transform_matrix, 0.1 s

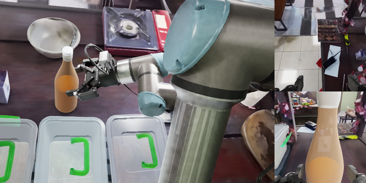R 552 -28 131, 13 87 -47, 99 -14 1, 87. L 380 555 510, 46 0 -89, -1 -100 0, 88. Camera -1 -2 860, 56 -27 -79, -16 -96 22
right matrix: 0.062 0.990 0.129 0.552 0.466 -0.143 0.873 -0.028 0.883 0.006 -0.470 0.131; gripper: 0.087
left matrix: 0.887 -0.008 0.462 0.380 -0.007 -1.000 -0.003 0.555 0.462 -0.001 -0.887 0.510; gripper: 0.088

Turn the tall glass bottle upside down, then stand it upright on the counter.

right matrix: 0.060 0.990 0.127 0.552 0.458 -0.141 0.878 -0.021 0.887 0.006 -0.462 0.127; gripper: 0.048
